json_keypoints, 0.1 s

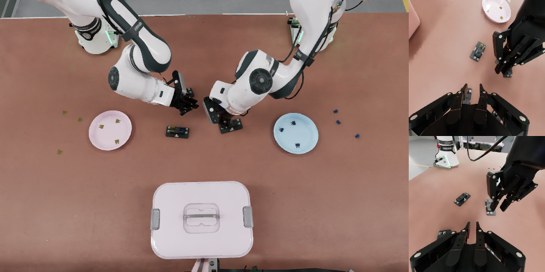R 394 -38 117, -15 65 -74, 97 25 3, 19. L 454 44 116, -11 -34 -93, -90 -35 24, 35. Camera 869 28 1034, -35 -3 -94, -1 100 -2
{"right": {"points": [411.5, -116.5, 206.2, 375.1, -43.2, 116.3, 412.4, -33.4, 117.5]}, "left": {"points": [468.1, 85.8, 228.0, 429.5, 34.7, 122.8, 479.3, 54.2, 109.5]}}

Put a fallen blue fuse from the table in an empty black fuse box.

{"right": {"points": [389.6, -81.5, 221.0, 355.3, -9.5, 129.3, 391.2, 3.2, 133.9]}, "left": {"points": [462.1, 123.1, 233.4, 427.4, 70.2, 127.8, 474.0, 95.6, 114.1]}}
